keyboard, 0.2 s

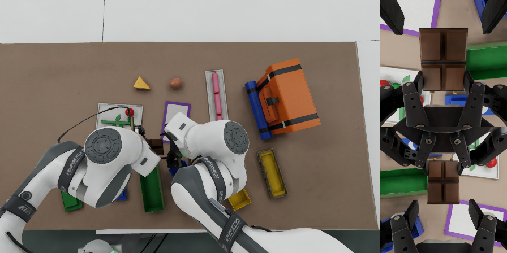R -98 713 21, -57 82 -4, -8 -1 100, 76. L -169 738 15, 0 100 1, 7 1 -100, 58. Camera 870, -1 99 12, 100 1 0

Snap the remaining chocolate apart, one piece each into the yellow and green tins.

R> a1 f1 s1 L> x40
